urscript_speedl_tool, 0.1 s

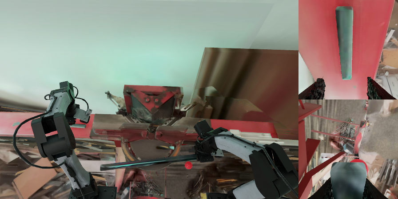R 247 918 279, -11 99 -4, 12 -2 -99, 28. L -418 845 453, -27 96 2, -7 0 -100, 48. Camera 922, 0 82 57, 100 0 0

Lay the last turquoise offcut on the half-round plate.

speedl(in_tool([-0.001, -0.001, 0.005, 0.00, 0.00, 0.00]), a=5) # right
rq_move(93) # right
speedl(in_tool([0.001, -0.010, 0.095, 0.05, -0.02, -0.01]), a=5) # left
rq_move(124) # left
